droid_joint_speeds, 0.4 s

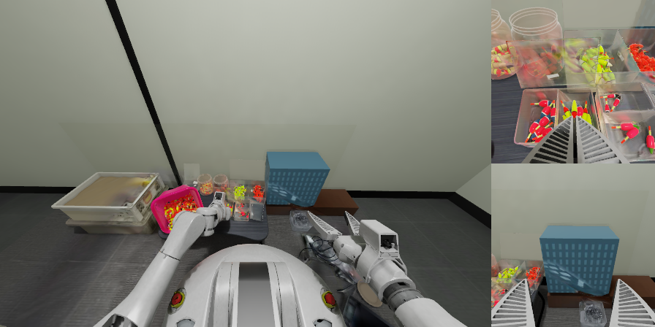R joints -128 4 9 -164 6 -16 6, 335 -263 306, 93 0 -36, -1 -100 0, 119. L joints 56 14 15 -114 -32 59 26, 544 136 57, 67 -8 -73, -11 -99 0, 0. Base. Camera 41 24 745, 81 0 -59, 0 -100 0

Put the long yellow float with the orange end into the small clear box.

[0.00, 0.00, 0.00, 0.00, 0.00, 0.00, 0.00, 0.01, -0.04, 0.05, 0.05, 0.09, -0.05, -0.09, 0.02, 1.00, 0.000, 0.000, 0.000]
